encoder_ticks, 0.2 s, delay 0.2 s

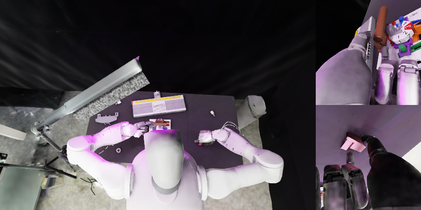R joints 104 -77 -49 103 -140 -22 34, 270 -281 23, 1 0 -100, -35 -94 -1, 36, tips -47 -73 199, -45 -119 199, -26 -79 97, -5 -80 91, 14 -85 82. L joints 77 -58 -20 104 23 -15 -16, 388 82 90, 20 -98 -5, -1 5 -100, 35, tips -44 80 194, -43 125 194, -22 83 95, -3 85 90, 15 90 78. Camera 7 29 1301, 40 1 -91, 1 -100 -1
3226,1172,1490,3224,457,1795,2434,36,-47,-73,199,-45,-119,199,-26,-79,97,-5,-80,91,14,-85,82,2927,1384,1821,3228,2308,1874,1867,35,-44,80,194,-43,125,194,-22,83,95,-3,85,90,15,90,78

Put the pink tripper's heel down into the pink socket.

3279,1207,1402,3213,471,1767,2397,38,-46,-73,199,-45,-118,199,-26,-79,97,-5,-80,91,14,-85,82,2927,1384,1821,3228,2308,1874,1867,37,-44,81,193,-43,125,194,-22,83,95,-3,85,90,15,90,78
